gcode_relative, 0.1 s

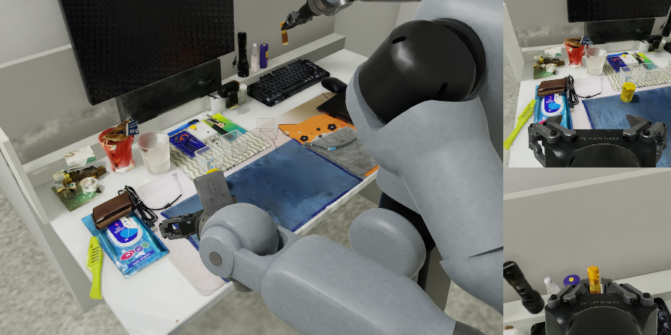R 784 -457 213, 76 -7 -64, -16 -98 -8, 19. L 300 333 188, 78 -24 -57, -27 -96 3, 102. Camera -167 614 750, 55 -53 -65, -69 -73 0

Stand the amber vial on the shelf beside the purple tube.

T1 G91 G1 X8.1 Y-0.1 Z-7.3 A0.0 B0.0 C0.0 S0.0
